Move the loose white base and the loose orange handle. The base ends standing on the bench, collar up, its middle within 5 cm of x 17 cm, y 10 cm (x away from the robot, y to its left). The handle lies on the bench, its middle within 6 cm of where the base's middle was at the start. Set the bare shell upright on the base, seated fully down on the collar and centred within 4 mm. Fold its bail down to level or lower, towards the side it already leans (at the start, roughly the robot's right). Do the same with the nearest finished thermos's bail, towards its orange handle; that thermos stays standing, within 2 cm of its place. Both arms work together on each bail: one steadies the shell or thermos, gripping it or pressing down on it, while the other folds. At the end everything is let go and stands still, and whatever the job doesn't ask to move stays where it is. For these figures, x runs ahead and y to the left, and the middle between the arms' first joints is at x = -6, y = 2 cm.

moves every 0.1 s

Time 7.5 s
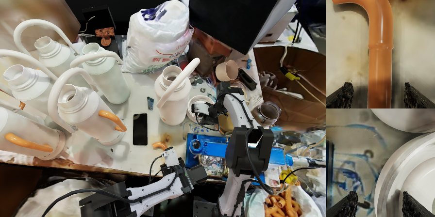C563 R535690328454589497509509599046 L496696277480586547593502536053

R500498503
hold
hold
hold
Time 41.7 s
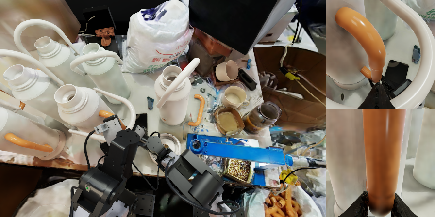C563 R443667311413501550550500587024 L451633300468556576592499539000

L495503500499498503500
L497502499
hold
hold
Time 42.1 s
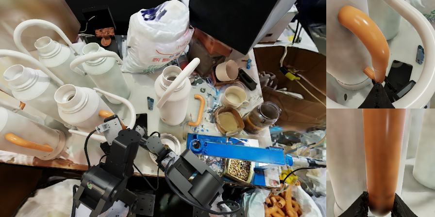C563 R443667311413501550550500587024 L450634300466556575591501541000

hold
hold
R500500500500500500524 L500488499500504500540
R500500500500500500524 L501476498501507499540
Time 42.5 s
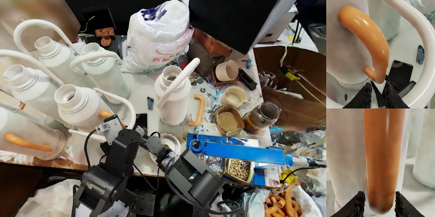C563 R443667310413502550550500587039 L450633300466556575591502540028

R509500495500500500515 L507468504503514498540
R518499490 L514464510504521497540
R529495482 L520473514505525496540
R533481480505500504500 L525476518507527495520
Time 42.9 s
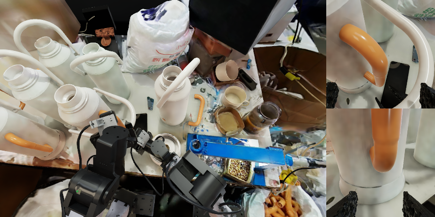C563 R450675305414510550551502586047 L450628301474558578595501530085

R531470481507499506500 L528477519509526495505
R526463478508499507500 L530477521511526495500
R523460474507498506500 L530478521511525495500
R522459471507498506500 L529479521511525495500
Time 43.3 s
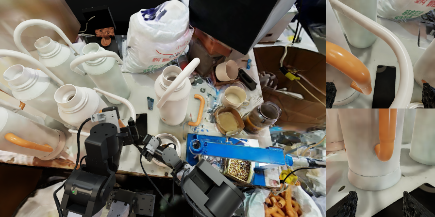C563 R459670299414509551551502586047 L453626305488556582599498516088

R514466480507498505500 L525482517510520496500
R514472479505498504500 L525483518510521496500
R516475476504498502500 L526483519510522496500
R521472470503498502500 L525483521510523495500
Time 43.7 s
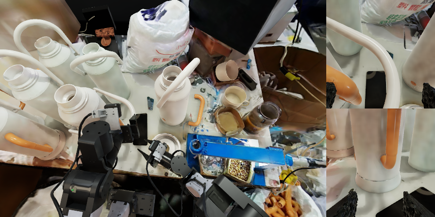C563 R467660290414502551551500586047 L457625309503552585600494501088

R515478479503499501500 L524483517509520496500
R514485478 L525483517510520496500
R516493476497501496500 L526481517511522497500
R522490470497502495500 L524478518512523496500
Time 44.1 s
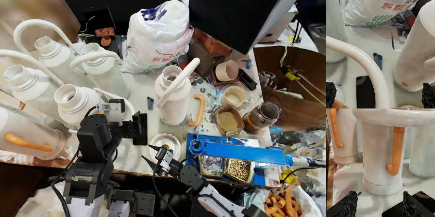C563 R473651281414498550550499586047 L461625313515551584599491488088

R516493479497502496500 L521479515511519497500
R519502483493505492500 L523478515511521497500
R522512483488508488500 L525476515512522497500
R528507477488510488500 L524474517513523496500
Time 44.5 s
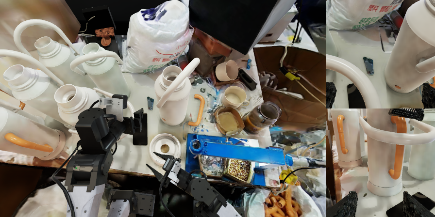C563 R480643273415497552553499585047 L464626317527550582596488476088

R531509479484515485500 L526470520515527496500
R532520484479519481500 L528465522517530495500
R533519490477522479500 L530461524518533495500
R536519495477525479500 L531457523519534495500
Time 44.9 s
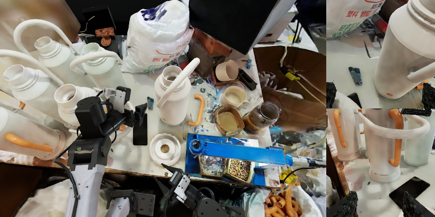C563 R486641264421512560561505579047 L468626325546546576589484457088

R538519500478526480500 L530458521519534496500
R539515501480527482500 L530458519519535496500
R538511503482528484500 L529458517520535495500
R536510502482527484500 L527460516519535495500
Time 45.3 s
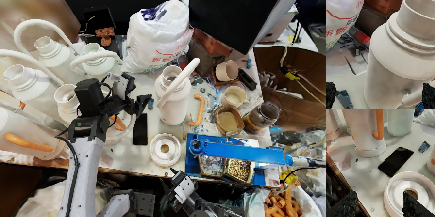C563 R493644262437537569576508565047 L475621334566539565574484434088

R536508502483527485500 L526464514518534495500
R537505501484527486500 L526466512518534494500
R536503499486525487500 L526472506515533494500
R534502498487523488500 L525478501512531494500
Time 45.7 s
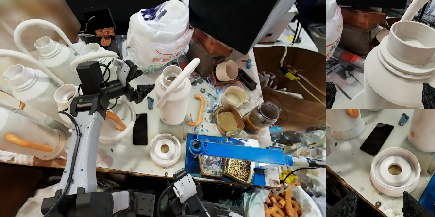C563 R499646261458556571588507547047 L480616343581530551555492417088

R531502499490519490500 L523481496509527494500
R528500499493516492500 L521485491507524494500
R524498499495513493500 L521487487506521493500
R520495499496511494500 L520489486505519493500
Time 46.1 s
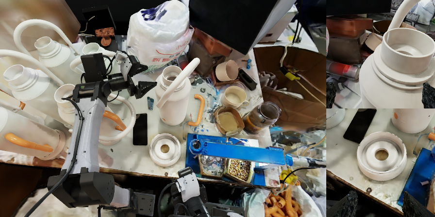C563 R504648260471565570593505535047 L483615344588527540543495410088

R517494500497510494500 L519490488505518493500
R516494500497509494500 L518489490505517493500
R516494499497509494500 L517490491505516493500
R514494500498507495500 L514490490503514493500
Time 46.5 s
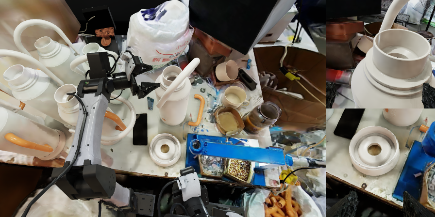C563 R506648260479570568596502527047 L487616344592525532534497406088

R512494500499505496500 L511488490503512493500
R511494500500504497500 L509487489503510494500
R509494500500503497500 L508487489502509494500
R508493501500502498500 L508487490502509494500
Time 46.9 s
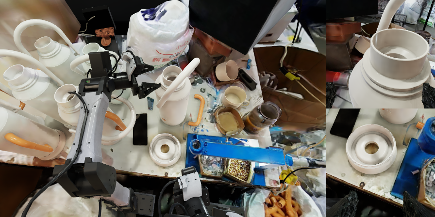C563 R507648259481571568597502525047 L487616344592524530532497405088

R507493501 L508486490502509494500
R506494501 L507488491502508494500
R505498500 L505493492501506495500
R503499501 L503496495500504496500
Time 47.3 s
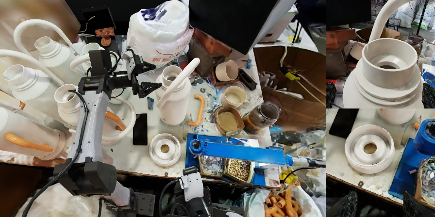C563 R508646259482571568597501525047 L489613342595520525526498404088

L501498497500503498500
hold
hold
hold
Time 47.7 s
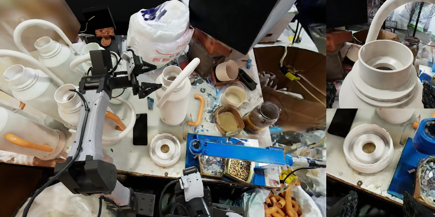C563 R509646259483571568597500525047 L490613342596518523523497403088

hold
hold
L513500501500505500500
L524501501500510500500
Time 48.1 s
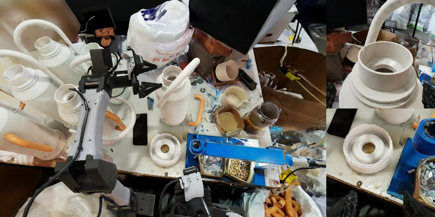C563 R509646259483571568597500524047 L491612342596518521521498402088

L524503500499510500500
L523507498498508500500
L518507497497505500500
L517504499499504500500
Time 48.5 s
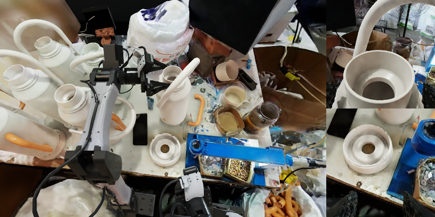C563 R509646259483571568597500524047 L498613342597519512513498401088

L514502500499503500500
L511502502
L509502504500501500500
L509502505
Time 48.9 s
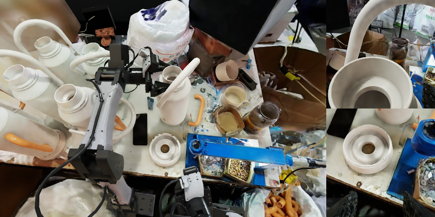C563 R509646259483571568597500524047 L503613341598518508509497400088

L510503505
L510503506500500500500
L510505506
L507506506
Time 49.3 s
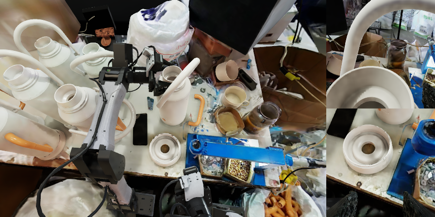C563 R509646259483571568597500524047 L506612341598518506507499400088

L504507507
L501508507
L500509507
L500509506
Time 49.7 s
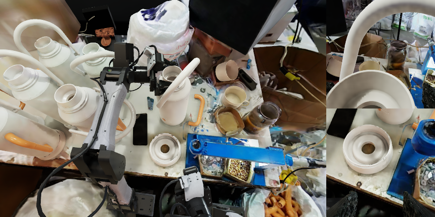C563 R509646259483571568597500524047 L506612341598517506507499400088

L500509506
L500508506
L500505505
L500504504
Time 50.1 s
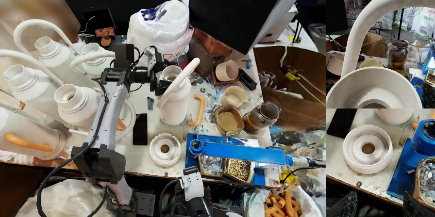C563 R509646259483571568597500524047 L506613342598517507507498400088

L500504502
L500503501
hold
hold
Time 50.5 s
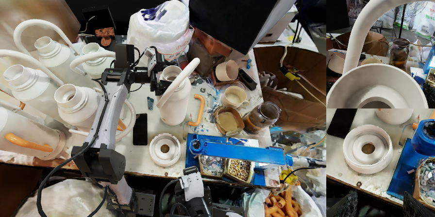C563 R509646259483571568597500524047 L506614343598518508509497400088

hold
L501499499500501500460
L501499499500501500460
L500499499500501500460
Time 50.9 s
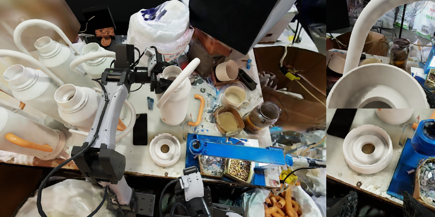C563 R509646259483571568597500524047 L506615343598519508509497400072

L500499499500501500460
L500499499500501500460
hold
hold
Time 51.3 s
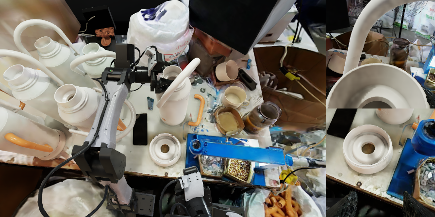C563 R509646259483571568597500524047 L506615343598519508508497400072

hold
hold
hold
L500488498501498500490
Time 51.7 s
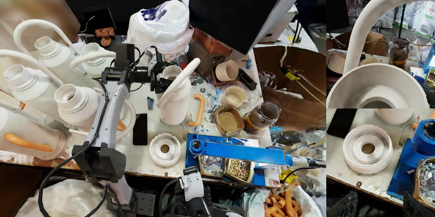C563 R509646259483571568597500524047 L506615343598519508508497400072

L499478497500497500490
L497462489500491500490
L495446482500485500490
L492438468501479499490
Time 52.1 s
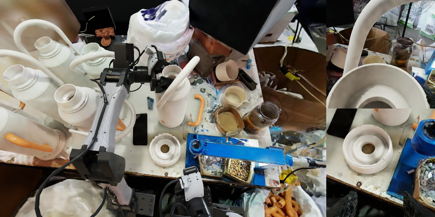C563 R509646259483571568597500524047 L506613342596523515517491402072

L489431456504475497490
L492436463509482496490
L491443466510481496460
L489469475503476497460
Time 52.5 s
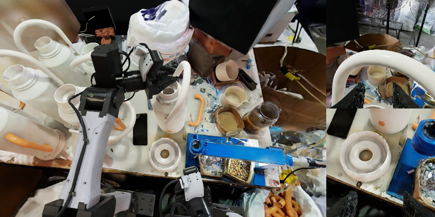C563 R509646259483571568597500524047 L504596328593521532533498406023

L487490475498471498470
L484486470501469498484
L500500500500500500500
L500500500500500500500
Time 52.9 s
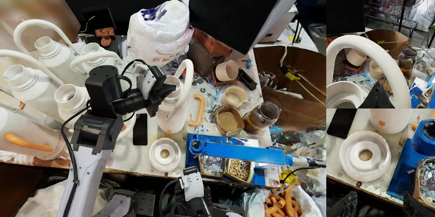C563 R509646259483571568597500524047 L504595319587524543545496411000

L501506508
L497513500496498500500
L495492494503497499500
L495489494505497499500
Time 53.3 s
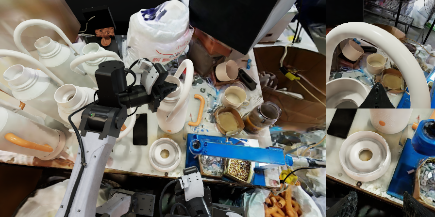C563 R509646259483571568597500524047 L504601322588528540544490411000

L496489494505498499500
R499503496 L481487493505498499540
R497505492500499500500 L467485493505499499540
R496507490501498499500 L457487494503500499540
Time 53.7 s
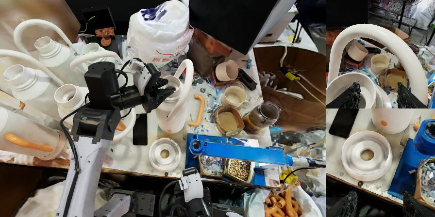C563 R508646258481571568597500526047 L498599322586526544547492412043

R495509488 L459495499504508500540
R498511489500500499500 L467499500506515500540
R500512490500500499500 L474508504505518499527
R503510494 L486512500502515498511
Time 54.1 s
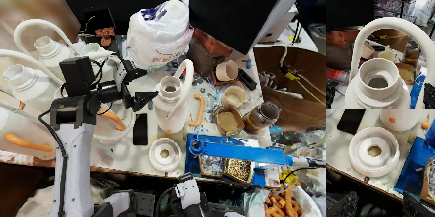C563 R505647255479571567596501529047 L486598325588526541543498410090

R503511495 L496513496501513498500
R504512495 L502509494503511498500
R503513494 L501508499503509497500
R504513495501501497500 L499509502502507497500
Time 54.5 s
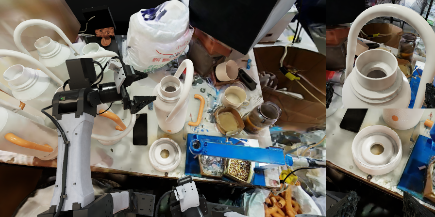C563 R504648253477571567595502530047 L484603324591526533534499406093

R505512497 L498509503501506497500
R505511497 L498509503500505497500
R505510498 L498508503500505497500
R505511497500500497500 L498507503499504497500
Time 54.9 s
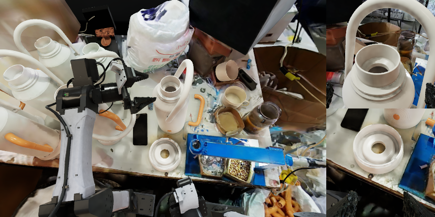C563 R504648252477570567595502530047 L484607326592526529530502405093

R505511497500500497500 L498507504499504496500
R505511498500500497500 L498503503499503496500
R505510498500501497500 L498500501499503496500
R506510499500501497500 L498499500499502496500
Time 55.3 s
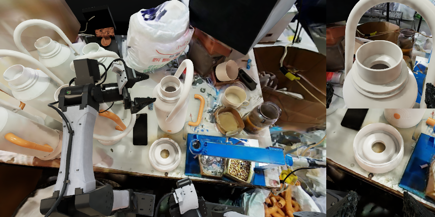C563 R504649252477570567595502530047 L484608326592526528528503404093

R506509499500501497500 L498499501498502496500
R506509499501501497500 L498498501498502496500
R505507499 L498498501498502496500
R503504500 L499498500498501496500
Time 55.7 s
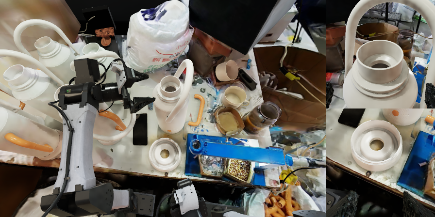C563 R505651251478571567595500530047 L484608327593525527528502404093

R502501501 L500498499
L501498499
hold
hold
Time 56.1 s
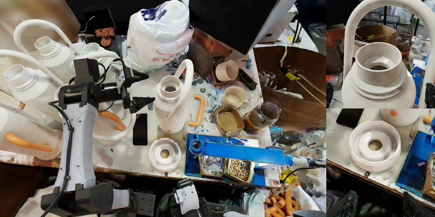C563 R505651252479570568596500529047 L484608326594523526527501404093

hold
hold
hold
hold
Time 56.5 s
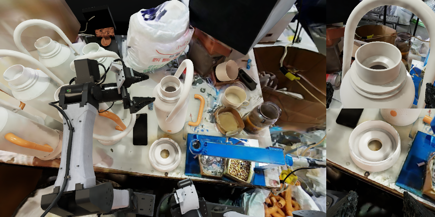C563 R505651252479570568596500529047 L484608326594523526527498404093

hold
hold
hold
hold
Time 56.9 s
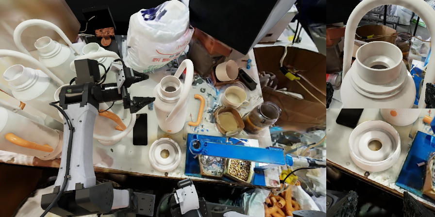C563 R505651252479570568596500529047 L484608327594523526527499404093

hold
hold
L513504503
L527509507499500502500
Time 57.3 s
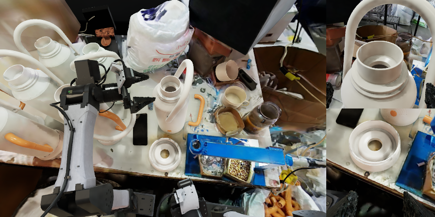C563 R505651252479570568596500529047 L485610327594523526527498404093

L535510510
L535508514501499503500
L526507517501497503500
L514504516502495503500
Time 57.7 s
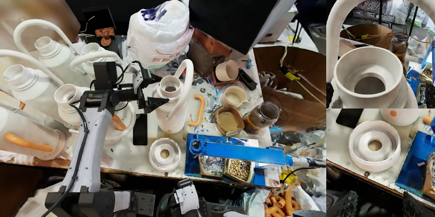C563 R505651252479570568596500529047 L496613328595524522524496403093

L512502514502495502500
L512505513501496502500
L514504510501497503500
L513503510502497503500
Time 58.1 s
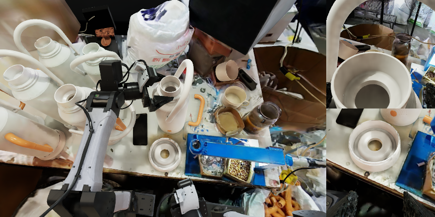C563 R505651252479570568596500529047 L499614329594524523525496403093

L511504510501497503500
L510506511501497503500
L510507511501497502500
L510508511500497502500
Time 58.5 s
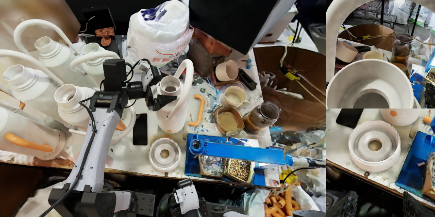C563 R505651252479570568596500529047 L502614330594524523525496403093

L508508510500497502500
L505506510501497503500
L503507510501497503500
L503507509501497503500
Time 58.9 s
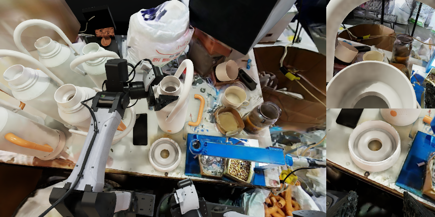C563 R505651252479570568596500529047 L503614330594524524525496403093

L503506509500497502500
L503506509501497502500
L502506507
L501506506
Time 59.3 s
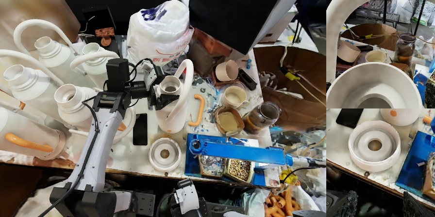C563 R505651252479570568596500529047 L504614332593525526527498404093

L500505505
L501504503
L501503502
L501502500
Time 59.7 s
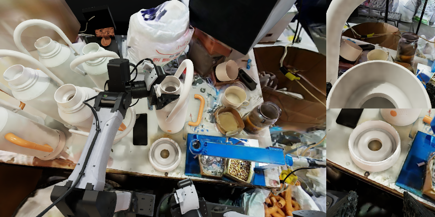C563 R505651252479570568596500529047 L504615333593526527528498404093

hold
hold
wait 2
L500500500499501500460
L500500500499501500460
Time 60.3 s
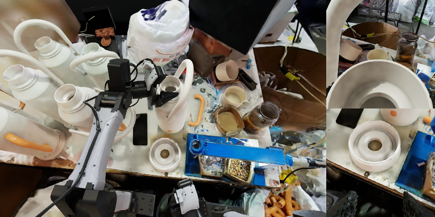C563 R505651252479570568596500529047 L504616333593526527528497404073

L500499500500501500460
L500499500500501500460
L500499500500501500460
L500499500500500500460
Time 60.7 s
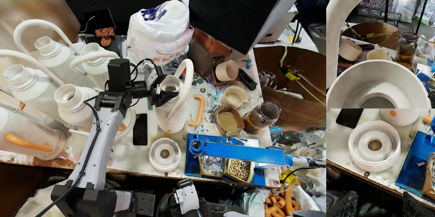C563 R505651252479570568596500529047 L504616333593526526528497404072

L499499499
L499499499
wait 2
L500491499
L500482499
L499469499500499500490
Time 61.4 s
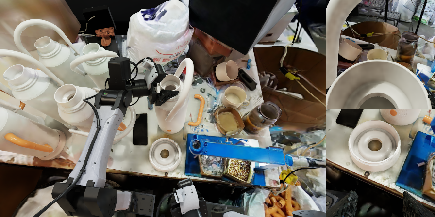C563 R505651252479570568596500529047 L504615334593527526528495404072

L499455496
L500443494503499499490
L500435492505499498490
L498438483505497498490
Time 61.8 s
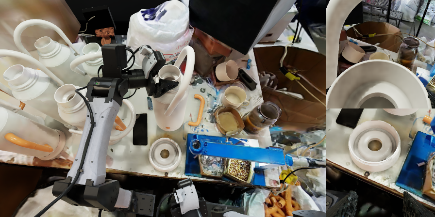C563 R505651252479570568596500529047 L503603335592529528531495405072

L496445476503495498490
L492458465502492498490
L489461454503489498490
L487461443507487498490
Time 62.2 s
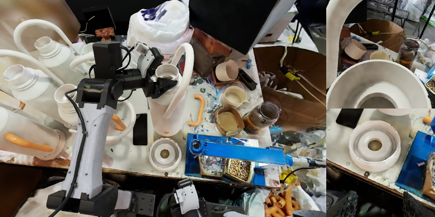C563 R505651252479570568596500529047 L501599330588533534539490409072

L486460438509486497490
L488465441510486497490
L488471447510485497490
L492475467510489497490
